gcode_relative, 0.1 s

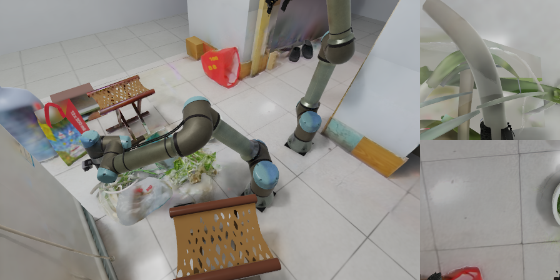R 360 -246 698, 20 -7 -98, 31 95 0, 87. L 629 718 69, 3 7 -100, 91 -41 0, 9. Camera -152 790 1014, 45 -49 -74, -74 -67 0

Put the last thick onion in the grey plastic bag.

T1 G91 G1 X0.0 Y0.0 Z0.0 A0.0 B0.0 C0.0 S87.1
T2 G91 G1 X0.0 Y0.0 Z0.0 A0.0 B0.0 C0.0 S8.6
